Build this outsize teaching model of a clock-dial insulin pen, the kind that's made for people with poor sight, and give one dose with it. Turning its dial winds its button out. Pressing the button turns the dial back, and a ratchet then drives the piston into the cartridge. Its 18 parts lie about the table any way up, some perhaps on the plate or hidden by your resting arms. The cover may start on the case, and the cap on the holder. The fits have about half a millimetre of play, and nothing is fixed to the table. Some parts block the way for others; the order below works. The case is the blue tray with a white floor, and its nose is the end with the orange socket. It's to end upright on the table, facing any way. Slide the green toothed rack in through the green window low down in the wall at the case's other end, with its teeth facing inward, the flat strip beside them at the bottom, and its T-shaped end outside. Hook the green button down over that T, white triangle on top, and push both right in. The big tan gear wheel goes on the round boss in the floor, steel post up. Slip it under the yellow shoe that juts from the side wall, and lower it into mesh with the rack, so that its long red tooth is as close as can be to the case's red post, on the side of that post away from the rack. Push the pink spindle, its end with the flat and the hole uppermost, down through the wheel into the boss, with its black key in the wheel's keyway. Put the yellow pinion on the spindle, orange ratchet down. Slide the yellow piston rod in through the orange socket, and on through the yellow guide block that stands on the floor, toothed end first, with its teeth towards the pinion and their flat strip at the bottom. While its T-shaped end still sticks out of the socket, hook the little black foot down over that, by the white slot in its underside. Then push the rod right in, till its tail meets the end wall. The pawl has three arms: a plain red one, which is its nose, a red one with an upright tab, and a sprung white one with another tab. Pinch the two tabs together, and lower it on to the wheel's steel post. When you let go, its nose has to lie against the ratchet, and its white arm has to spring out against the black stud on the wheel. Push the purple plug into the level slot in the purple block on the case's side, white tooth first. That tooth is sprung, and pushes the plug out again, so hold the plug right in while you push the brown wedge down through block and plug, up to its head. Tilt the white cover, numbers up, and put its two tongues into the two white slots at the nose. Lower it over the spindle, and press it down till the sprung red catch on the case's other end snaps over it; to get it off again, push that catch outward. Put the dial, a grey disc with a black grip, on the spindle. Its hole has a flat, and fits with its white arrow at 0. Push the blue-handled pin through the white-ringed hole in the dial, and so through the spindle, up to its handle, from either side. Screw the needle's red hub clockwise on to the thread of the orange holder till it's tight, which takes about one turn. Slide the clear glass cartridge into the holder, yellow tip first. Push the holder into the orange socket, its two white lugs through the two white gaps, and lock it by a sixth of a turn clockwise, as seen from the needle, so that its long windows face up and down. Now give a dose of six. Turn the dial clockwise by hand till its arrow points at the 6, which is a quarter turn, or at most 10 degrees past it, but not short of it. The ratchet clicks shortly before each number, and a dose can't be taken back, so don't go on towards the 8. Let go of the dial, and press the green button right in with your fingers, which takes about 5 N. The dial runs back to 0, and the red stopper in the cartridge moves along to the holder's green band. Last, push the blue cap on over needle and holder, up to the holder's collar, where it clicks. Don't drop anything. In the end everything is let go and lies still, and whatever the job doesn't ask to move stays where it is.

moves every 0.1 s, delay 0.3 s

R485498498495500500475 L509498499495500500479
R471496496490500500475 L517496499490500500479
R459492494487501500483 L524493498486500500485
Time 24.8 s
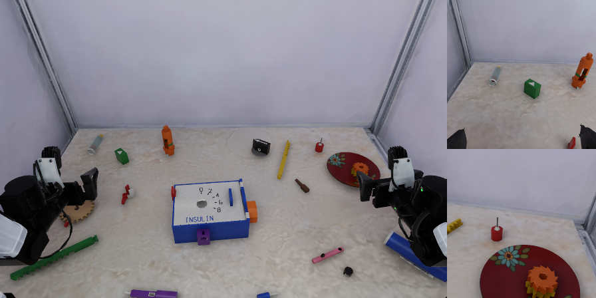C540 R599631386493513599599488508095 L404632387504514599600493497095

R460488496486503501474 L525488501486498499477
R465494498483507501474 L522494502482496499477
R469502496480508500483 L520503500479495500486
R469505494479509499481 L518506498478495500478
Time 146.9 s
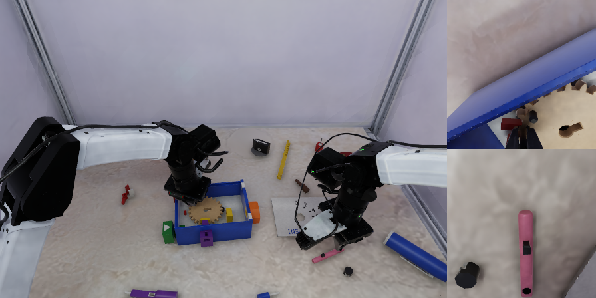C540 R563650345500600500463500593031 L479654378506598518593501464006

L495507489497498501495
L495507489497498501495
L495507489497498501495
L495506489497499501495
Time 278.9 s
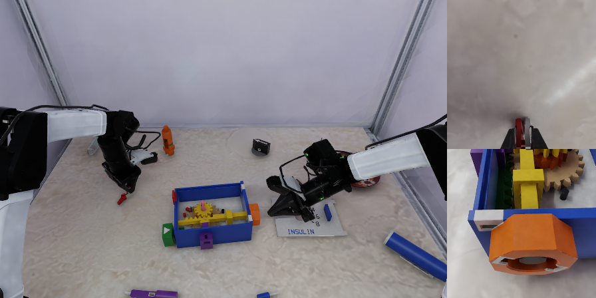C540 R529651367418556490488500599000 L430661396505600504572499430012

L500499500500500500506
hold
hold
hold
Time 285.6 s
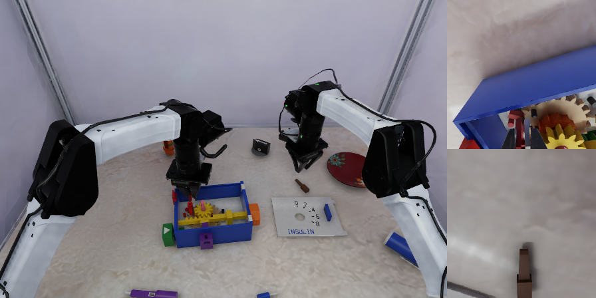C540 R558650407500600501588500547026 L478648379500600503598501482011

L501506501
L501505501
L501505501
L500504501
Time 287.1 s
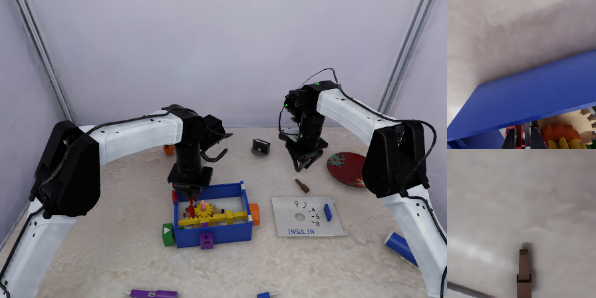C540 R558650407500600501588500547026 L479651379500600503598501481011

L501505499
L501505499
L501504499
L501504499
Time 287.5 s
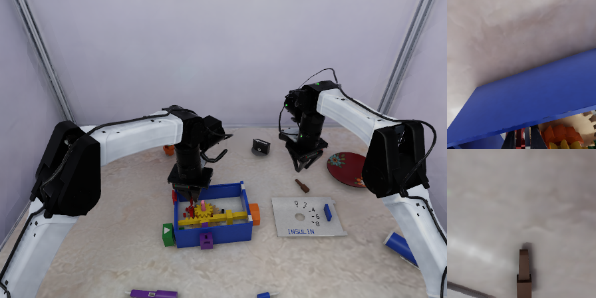C540 R558650407500600501588500547026 L479652379500600502598500479011

L500504500
L501504499
L500504499
L500502499
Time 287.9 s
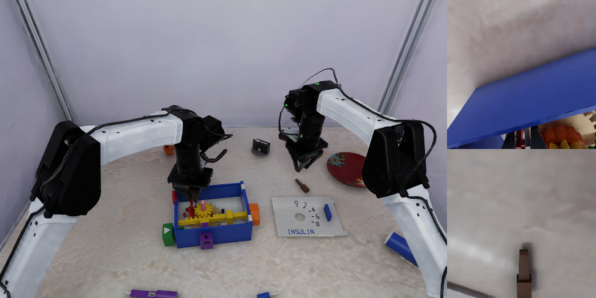C540 R558650407500600501588500547026 L479652379501600502598500478011

L500502500
L500502499
L500502499
L500502499
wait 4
L499502500
L499502500500499501523
L499502500500499501523
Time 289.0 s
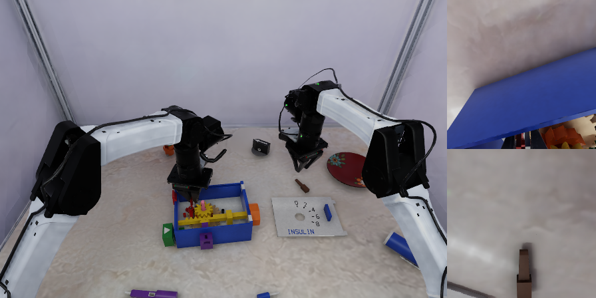C540 R558650407500600501588500547026 L479652379501600501598499478011

L499501500501499501517
L499494502
L499491504
L499491504
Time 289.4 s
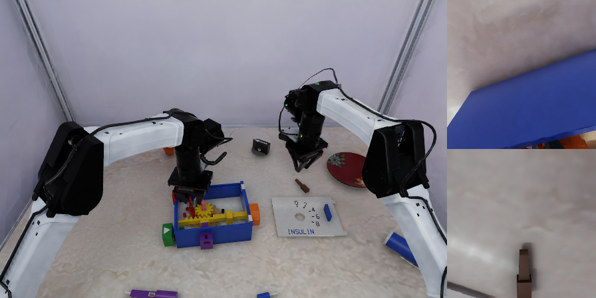C540 R558650407500600501588500547026 L479655378501600499598499478032

L500491503
L500492503
L500492503
L500492503
L500477503
L499462503
L499447503
L499439501
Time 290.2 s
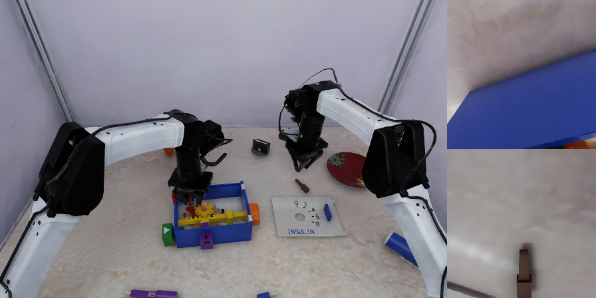C540 R558650407500600501588500547026 L479655378501600498598499478033

L495446486499507500507
L491458471496513503507
L488477458494520505505
L490485453495526504500
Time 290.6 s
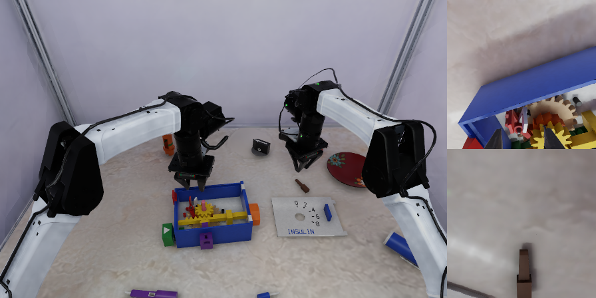C540 R558650407500600501588500547026 L481641382504600506598497478034

L491491452496529503500
L494494457498531501500
L498495464500531499500
L499497465500531498500
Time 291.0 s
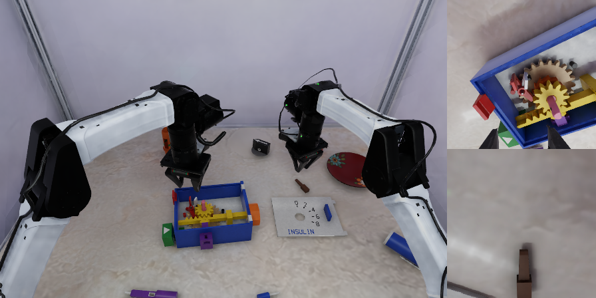C540 R558650407500600501588500547026 L477634372500600502594500465039

L500498466500531498500
L500499466500531498500
L500501466500531498500
L500503465500531498500
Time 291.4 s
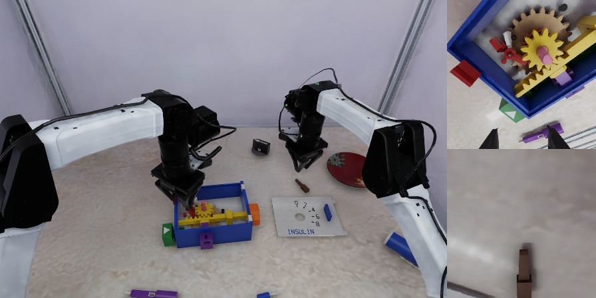C540 R558650407500600501588500547026 L474633360499600500581501442039

L500506464500531499500
L500508464500531499500
L500511465499531499500
L499514465499531499500
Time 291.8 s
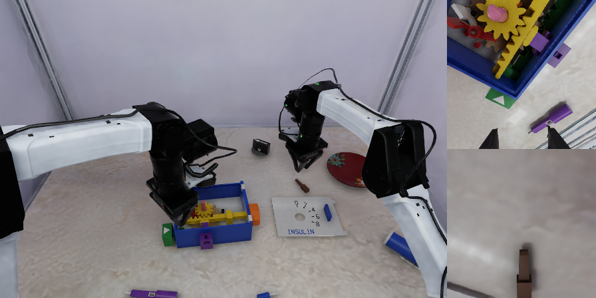C540 R558650407500600501588500547026 L472634349499600500563501422039

L499518466499530499500
L499521465499531498500
L501521467499529498500
L502519471499526498500
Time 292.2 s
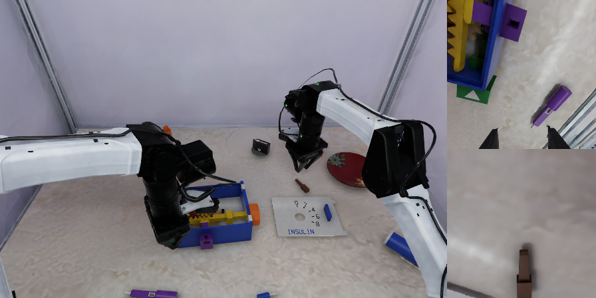C540 R558650407500600501588500547026 L470638338499600501540501408039

L504516476499522498500
L504510484499516498500
L503509487499514498500
L503507488499513498500
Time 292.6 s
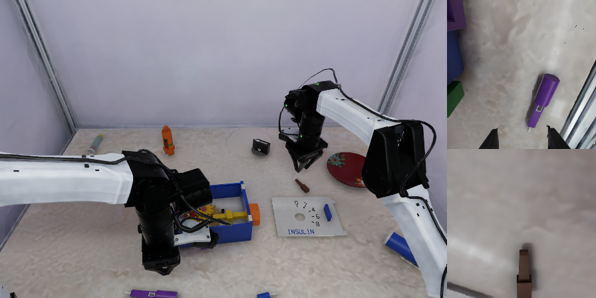C540 R558650407500600501588500547026 L469644328499600501516501401039

L501508486498512499500
L501507486498511500500
L501507487498510500500
L501506487498510500500
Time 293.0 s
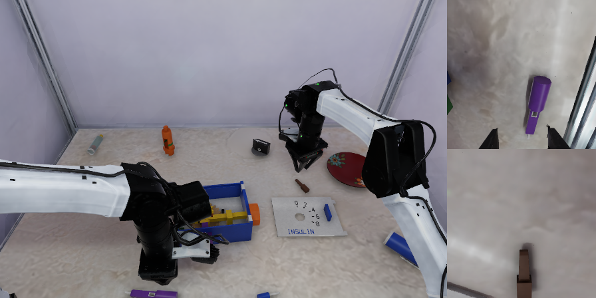C540 R558650407500600501588500547026 L469647325500600501505501400039

L500506487497510500500
L500506488497509500500
L500504490497507500500
L500503492497506500500
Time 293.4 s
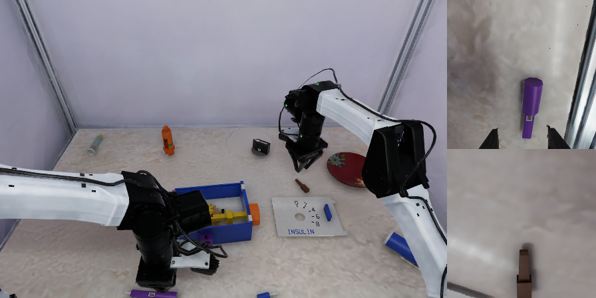C540 R558650407500600501588500547026 L469649322500600502498502400039

L501501493498505500500
L500501494498505500500
L500501493497504500500
L499501493497504500500
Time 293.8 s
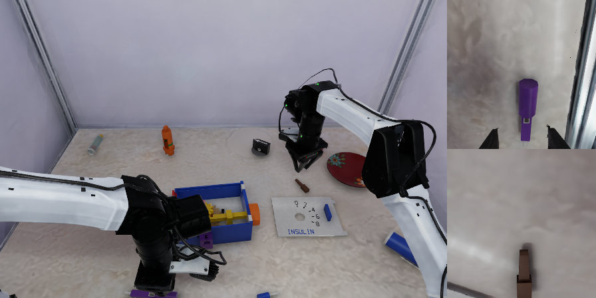C540 R558650407500600501588500547026 L469650321500600502495502400039

L499501494497503501500
L499501495498502501500
L499501496
L500501497
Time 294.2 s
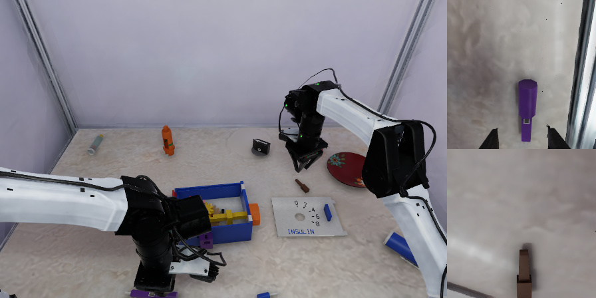C540 R558650407500600501588500547026 L469650321500600502493502400039

L500501498
L500501498
L500500499
hold
